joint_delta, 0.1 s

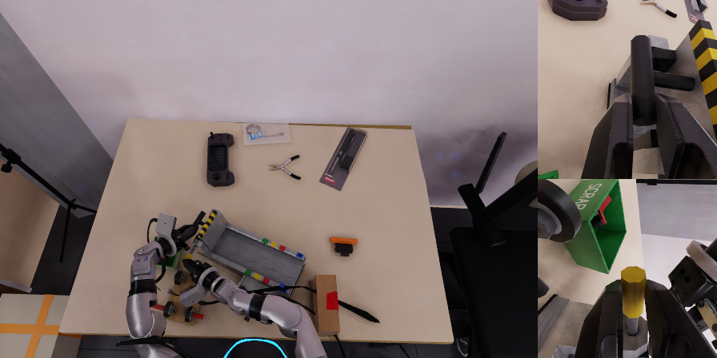R joints -88 6 85 37 -8 19 2, 321 235 107, 50 80 -34, 18 29 94, 16. L joints -71 60 -44 54 -72 35 -43, 423 229 127, 70 -54 -47, -37 -83 41, 17. Camera 67 -24 1099, 48 3 -88, 5 -100 -1

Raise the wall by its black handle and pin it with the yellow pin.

R495498497531502483502484 L497494499510500504493483
